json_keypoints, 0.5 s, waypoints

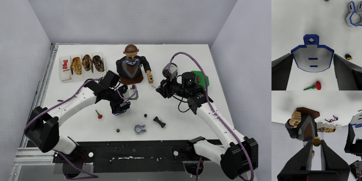R 290 -131 191, 59 68 -44, -74 67 5, 17. L 229 55 117, 7 -62 -78, -99 -10 -1, 73. Camera -170 17 962, 50 -3 -87, -2 -100 3
{"right": {"points": [219.2, -212.2, 243.0, 303.9, -143.4, 189.8, 276.7, -118.5, 191.5]}, "left": {"points": [221.3, 130.0, 210.3, 182.9, 50.4, 116.6, 275.9, 59.8, 117.1]}}

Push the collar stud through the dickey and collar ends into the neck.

{"right": {"points": [187.3, -175.3, 239.3, 233.4, -68.3, 209.0, 214.5, -61.8, 209.8]}, "left": {"points": [192.6, 164.6, 202.5, 172.2, 56.9, 147.0, 225.2, 59.8, 147.2]}}
